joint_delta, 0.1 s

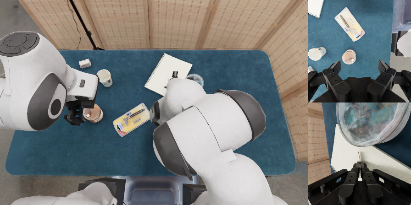R joints 39 41 -15 -131 19 208 55, 604 -73 36, 64 1 -77, -77 -2 -64, 3. L joints 1 -41 -1 -154 1 112 45, 325 252 316, -2 2 -100, -100 0 2, 85. Camera 144 -1 884, 36 3 -93, 7 -100 -1

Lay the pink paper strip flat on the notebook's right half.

R494510506505496507503497
